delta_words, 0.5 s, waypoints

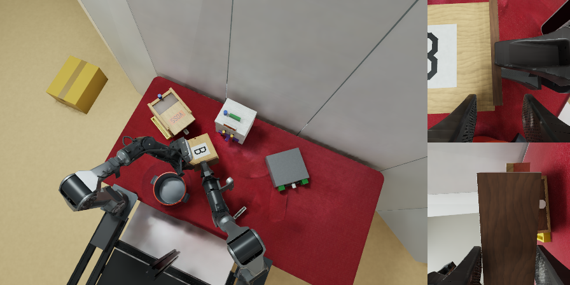R -52 1130 223, -31 21 93, 7 98 -20, 38. L -108 1089 225, 65 75 -13, 29 -40 -87, 35. Camera 1290, -1 96 27, 100 1 0

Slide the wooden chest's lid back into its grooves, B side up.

R left 1 tipaway 0 close 10 L right 22 down 25 near 6 tipnear 1 ccw 2 close 4
